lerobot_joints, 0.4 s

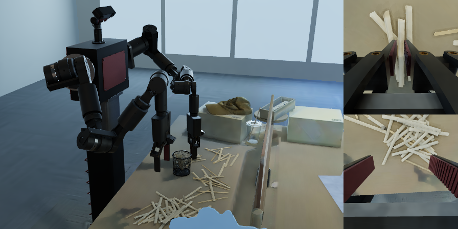R joints -69 60 127 -110 45 143 16, 446 -434 181, 0 2 -100, -1 -100 -2, 86. L joints 13 103 -34 -44 -58 89 -112, 444 -2 27, 1 1 -100, 64 -77 0, 13. Camera 943 -1675 885, -32 88 -34, 94 35 0
{"right_j1.pos": -69.1, "right_j2.pos": 60.5, "right_j3.pos": 126.6, "right_j4.pos": -110.1, "right_j5.pos": 45.4, "right_j6.pos": 142.5, "right_j7.pos": 16.0, "right_grip.pos": 100, "left_j1.pos": 12.8, "left_j2.pos": 102.9, "left_j3.pos": -34.0, "left_j4.pos": -43.7, "left_j5.pos": -58.2, "left_j6.pos": 89.0, "left_j7.pos": -112.1, "left_grip.pos": 15}

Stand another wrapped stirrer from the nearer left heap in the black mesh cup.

{"right_j1.pos": -69.1, "right_j2.pos": 60.5, "right_j3.pos": 126.6, "right_j4.pos": -110.1, "right_j5.pos": 45.4, "right_j6.pos": 142.5, "right_j7.pos": 16.0, "right_grip.pos": 100, "left_j1.pos": 12.7, "left_j2.pos": 101.7, "left_j3.pos": -31.9, "left_j4.pos": -44.7, "left_j5.pos": -60.2, "left_j6.pos": 88.1, "left_j7.pos": -112.6, "left_grip.pos": 13}
